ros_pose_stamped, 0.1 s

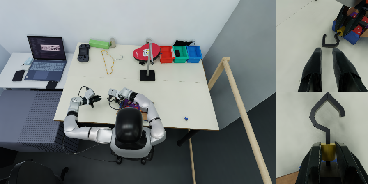R 312 133 64, 10 47 -88, 98 -22 -1, 20. L 297 240 128, 49 -71 -50, -82 -58 2, 14. Camera -186 -34 1072, 49 1 -87, 3 -100 1
right_pose: {position: {x: 0.3124, y: 0.1334, z: 0.0636}, orientation: {x: -0.756, y: -0.605, z: -0.191, w: 0.159}}
right_gripper: {position: 0.0198}
left_pose: {position: {x: 0.2969, y: 0.2397, z: 0.1282}, orientation: {x: 0.772, y: -0.395, z: 0.438, w: 0.236}}
left_gripper: {position: 0.0142}

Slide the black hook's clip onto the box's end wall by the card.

right_pose: {position: {x: 0.3127, y: 0.1305, z: 0.0520}, orientation: {x: -0.756, y: -0.607, z: -0.186, w: 0.156}}
right_gripper: {position: 0.0061}
left_pose: {position: {x: 0.2969, y: 0.2395, z: 0.1282}, orientation: {x: 0.772, y: -0.396, z: 0.438, w: 0.236}}
left_gripper: {position: 0.0144}
